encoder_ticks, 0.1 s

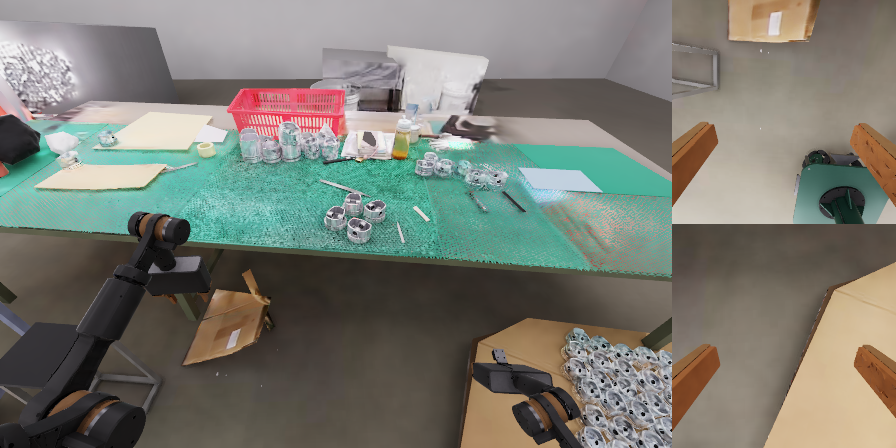R joints 118 -88 74 75 -8 -51 -157, 550 -431 -158, 59 -2 -81, -4 -100 -1, 72. L joints -141 -100 100 -75 5 105 -17, 648 379 20, 10 2 -100, 9 -100 -1, 72. Base. Camera 188 -2 663, 77 0 -64, 0 -100 1
3387,1042,2893,2905,1954,1471,256,72,438,915,3190,1193,2101,3248,1852,72,0,0,2048

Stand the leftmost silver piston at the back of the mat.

3387,1042,2893,2905,1954,1471,256,72,359,901,3185,1231,2084,3325,1857,72,0,0,2048
